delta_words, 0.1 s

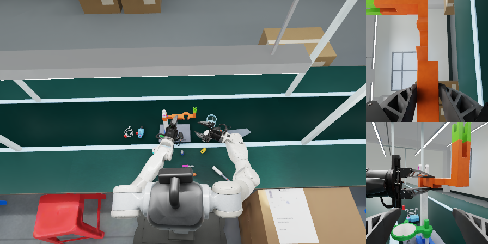R 80 1194 646, -94 -15 32, 32 0 95, 70. L -58 1157 705, 28 0 96, -1 100 0, 24. Camera 1395, -1 86 50, 100 1 0

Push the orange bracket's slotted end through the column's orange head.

R right 0 close 1 L left 10 away 1 ccw 1 close 24
